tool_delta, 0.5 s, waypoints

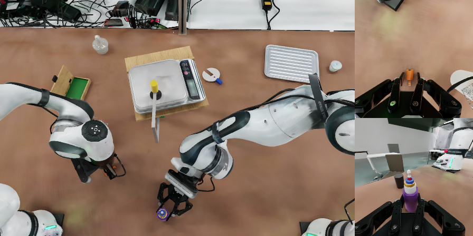R -58 975 65, -55 40 -73, -79 1 61, 41. L -290 998 232, -15 99 -9, -56 -1 83, 41. Camera 1023, -1 91 42, 100 1 0

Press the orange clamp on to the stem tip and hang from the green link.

R500500500499500500459 L500496509502499500499
